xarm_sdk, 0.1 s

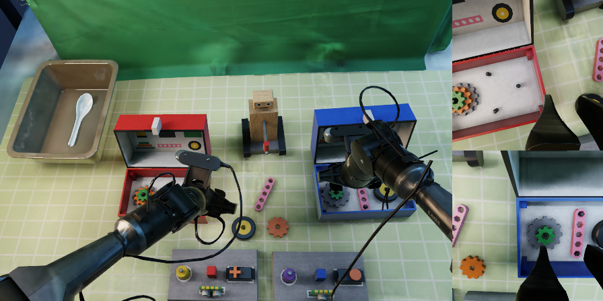R 349 -172 86, 18 0 -98, 7 -100 1, 49. L 305 121 96, 43 -10 -90, -25 -97 -1, 35. Camera -2 5 851, 49 10 -87, 5 -100 -8
right.set_servo_cartesian([349.3, -172.3, 85.7, 179.3, -10.5, 4.4])
right.set_gripper_position(419)
left.set_servo_cartesian([304.9, 121.2, 96.2, -179.7, -26.0, -14.6])
left.set_gripper_position(298)

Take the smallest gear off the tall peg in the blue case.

right.set_servo_cartesian([351.7, -160.2, 75.1, 180.0, -5.9, 4.2])
right.set_gripper_position(412)
left.set_servo_cartesian([301.5, 86.9, 88.5, -179.8, -23.5, -19.0])
left.set_gripper_position(282)
